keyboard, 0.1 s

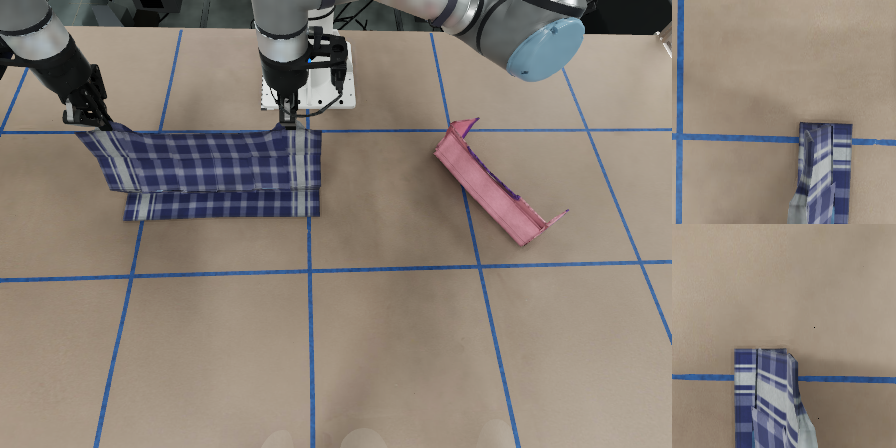R -408 569 459, -1 100 0, -4 0 100, 11. L -60 571 477, 0 100 1, 4 1 -100, 12. Camera 809, 5 91 41, 100 -5 0

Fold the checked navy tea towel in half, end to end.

R> r3 x11 L> r3 x12
